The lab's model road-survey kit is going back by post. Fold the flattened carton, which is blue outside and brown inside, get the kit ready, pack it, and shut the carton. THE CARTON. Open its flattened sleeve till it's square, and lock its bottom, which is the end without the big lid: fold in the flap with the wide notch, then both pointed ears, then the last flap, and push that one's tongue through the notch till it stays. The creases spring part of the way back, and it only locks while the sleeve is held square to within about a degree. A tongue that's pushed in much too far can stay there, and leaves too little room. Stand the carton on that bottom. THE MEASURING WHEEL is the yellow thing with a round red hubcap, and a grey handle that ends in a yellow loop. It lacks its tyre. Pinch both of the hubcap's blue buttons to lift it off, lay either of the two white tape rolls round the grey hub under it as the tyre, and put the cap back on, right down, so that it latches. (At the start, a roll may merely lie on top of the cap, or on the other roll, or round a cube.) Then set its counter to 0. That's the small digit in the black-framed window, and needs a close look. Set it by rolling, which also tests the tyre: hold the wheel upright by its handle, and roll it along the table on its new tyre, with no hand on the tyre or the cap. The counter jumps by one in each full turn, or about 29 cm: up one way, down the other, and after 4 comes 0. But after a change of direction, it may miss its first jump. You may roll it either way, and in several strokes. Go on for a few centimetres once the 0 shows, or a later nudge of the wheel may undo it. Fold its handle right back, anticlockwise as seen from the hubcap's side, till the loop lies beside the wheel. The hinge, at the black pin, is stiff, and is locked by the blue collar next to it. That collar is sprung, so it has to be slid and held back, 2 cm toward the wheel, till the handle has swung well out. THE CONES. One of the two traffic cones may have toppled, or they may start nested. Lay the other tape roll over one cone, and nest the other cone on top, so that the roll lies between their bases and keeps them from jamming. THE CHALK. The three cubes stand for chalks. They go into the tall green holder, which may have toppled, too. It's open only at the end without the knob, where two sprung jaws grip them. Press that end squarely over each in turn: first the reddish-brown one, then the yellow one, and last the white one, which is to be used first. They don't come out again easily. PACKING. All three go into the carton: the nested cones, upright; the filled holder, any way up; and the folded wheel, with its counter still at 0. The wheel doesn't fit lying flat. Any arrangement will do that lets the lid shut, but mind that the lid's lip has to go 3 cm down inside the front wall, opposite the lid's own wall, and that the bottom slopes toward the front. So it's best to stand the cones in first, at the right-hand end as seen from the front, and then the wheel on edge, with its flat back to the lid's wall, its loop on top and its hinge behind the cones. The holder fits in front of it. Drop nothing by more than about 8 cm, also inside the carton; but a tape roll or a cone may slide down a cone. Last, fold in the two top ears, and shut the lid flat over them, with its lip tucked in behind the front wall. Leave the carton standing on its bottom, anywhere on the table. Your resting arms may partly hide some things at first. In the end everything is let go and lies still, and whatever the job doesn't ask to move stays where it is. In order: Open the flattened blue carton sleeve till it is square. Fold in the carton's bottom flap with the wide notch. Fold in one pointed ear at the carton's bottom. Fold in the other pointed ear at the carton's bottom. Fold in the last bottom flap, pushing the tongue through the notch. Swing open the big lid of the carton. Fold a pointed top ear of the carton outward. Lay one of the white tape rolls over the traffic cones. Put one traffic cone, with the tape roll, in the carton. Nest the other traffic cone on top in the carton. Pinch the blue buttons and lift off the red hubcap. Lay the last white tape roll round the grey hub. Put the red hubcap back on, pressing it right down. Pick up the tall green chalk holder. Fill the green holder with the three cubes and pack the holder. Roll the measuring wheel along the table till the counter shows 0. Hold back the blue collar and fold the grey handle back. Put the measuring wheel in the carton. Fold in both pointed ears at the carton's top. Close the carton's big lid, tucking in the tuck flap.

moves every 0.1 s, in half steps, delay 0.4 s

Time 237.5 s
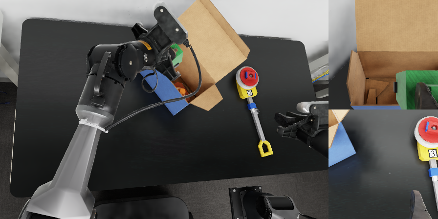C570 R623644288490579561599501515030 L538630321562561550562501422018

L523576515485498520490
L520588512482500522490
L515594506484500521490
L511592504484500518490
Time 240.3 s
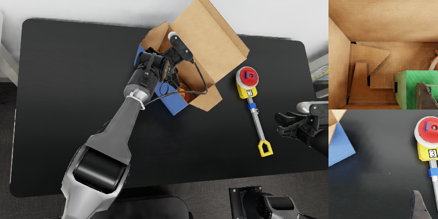C570 R623644288490579561599501515030 L549676327543583536564501423018

L495512484495502507490
L495512484494502505490
L495512484494502505490
L495512484495502507490
L495512484495502507490
L498498491492502509490
L500482497490502510490
L496486495489500512490
L492496491490500510490
L493506488494500508490
L494510489495500507490
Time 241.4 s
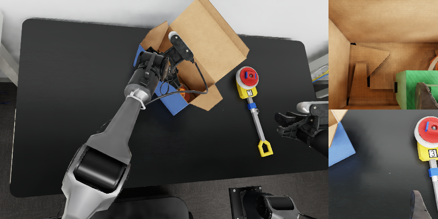C570 R623644288490579561599501515030 L549675328541584535563501423018

L497508490497500505490
L497506490497500505490
L497506490497502505490
L497506490497502505490
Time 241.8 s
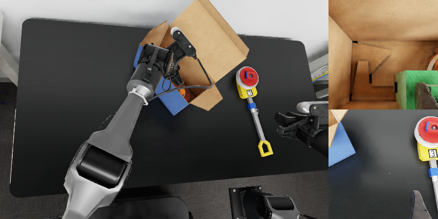C570 R623644288490579561599501515030 L549673328540586533564500423018

L497506490497502505490
L497506490497502505490
L497506490497502505490
L497506490
L498504491
L499502496
hold
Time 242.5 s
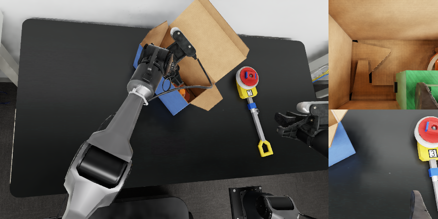C570 R623644288490579561599501515030 L548673328539586533564500423018

hold
hold
L499506498
L499512498
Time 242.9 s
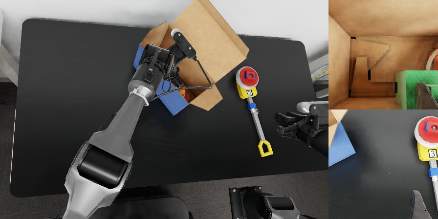C570 R623644288490579561599501515030 L548674327538587532563501422018

L500514500
L500514500500498500519
L500512500500498500519
L500510500500498500515
L498508501
L498508501
L498508501
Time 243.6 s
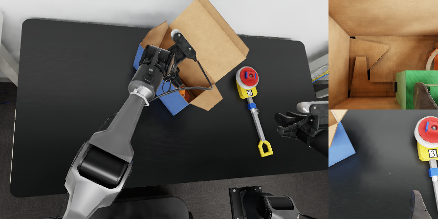C570 R623644288490579561599501515030 L548675327538587532563501423027

L498508501
L498508501
L498506501
L500504500
